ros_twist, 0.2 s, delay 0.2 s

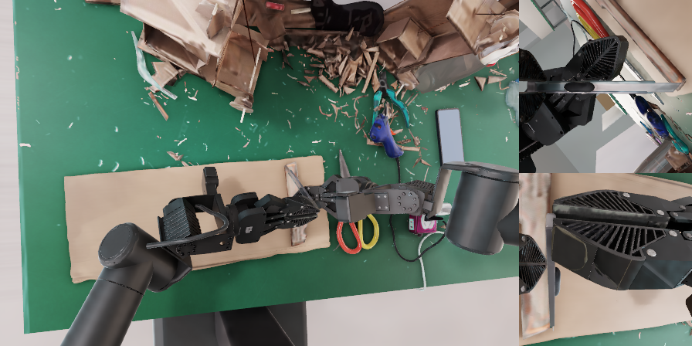R 241 -70 32, -5 49 -87, 100 9 0, 0. L 217 -52 126, 6 -99 -13, 77 -4 64, 12. Camera 282 200 695, 1 -26 -97, -1 -97 26

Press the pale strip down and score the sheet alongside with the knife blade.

right_twist: {linear: {x: -0.002, y: -0.003, z: -0.014}, angular: {x: 0.00, y: 0.00, z: 0.00}}
right_gripper: {position: 0.000}
left_twist: {linear: {x: 0.000, y: 0.000, z: 0.000}, angular: {x: 0.00, y: 0.00, z: 0.00}}
left_gripper: {position: 0.000}
